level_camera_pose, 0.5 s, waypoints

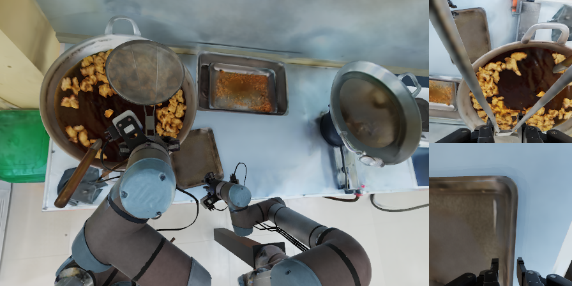R 217 1115 71, -26 95 19, 25 26 -93, 25. L -26 619 156, -4 88 47, -99 2 -13, 29. Camera 1183, 22 95 23, 97 -23 0
R554779268474595519525526407025 L493655289496588547401502487029

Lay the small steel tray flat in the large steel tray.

R552791269474595520524526406025 L493655289495588548401502487000
